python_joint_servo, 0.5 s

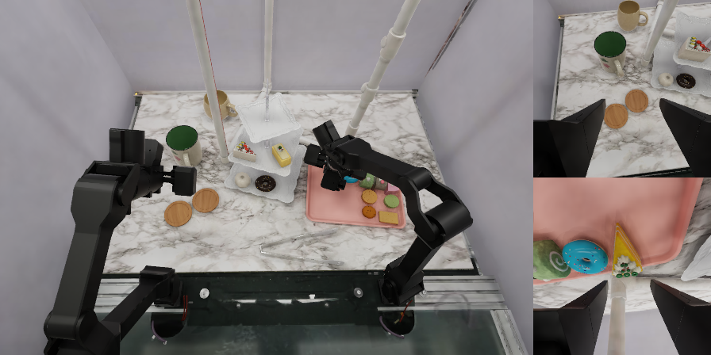R joints 27 102 67 -33 22 -137, 382 -184 75, 48 -17 -86, 35 94 0, 48. L joints -6 55 68 -65 0 0, 239 280 256, 60 -6 -79, -11 -99 0, 62. Camera -106 44 850, 49 -1 -87, -1 -100 0
right.servo_j([0.471, 1.784, 1.173, -0.582, 0.382, -2.386])
right.gripper.move(0.048)
left.servo_j([-0.098, 0.962, 1.183, -1.137, 0.005, 0.007])
left.gripper.move(0.062)

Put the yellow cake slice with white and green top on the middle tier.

right.servo_j([0.462, 1.870, 1.096, -0.417, 0.378, -2.391])
right.gripper.move(0.049)
